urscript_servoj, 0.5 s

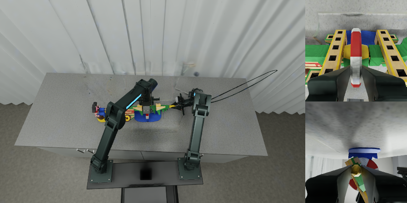R joints -14 153 106 -66 -61 -120, 422 -206 60, 0 90 -44, -100 -1 -1, 18. L joints -36 137 121 -72 -1 146, 391 -15 164, 0 0 -100, -1 -100 0, 20. Camera -93 -45 1137, 46 -1 -89, -3 -100 -1
servoj([-0.2478, 2.6714, 1.8579, -1.1513, -1.0672, -2.1016]) # right
rq_move(203) # right
servoj([-0.6198, 2.3824, 2.1150, -1.2544, -0.0243, 2.5406]) # left
rq_move(196) # left

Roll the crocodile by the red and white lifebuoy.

servoj([-0.2423, 2.6092, 1.9586, -1.3070, -1.0859, -2.0806]) # right
rq_move(249) # right
rq_move(245) # left
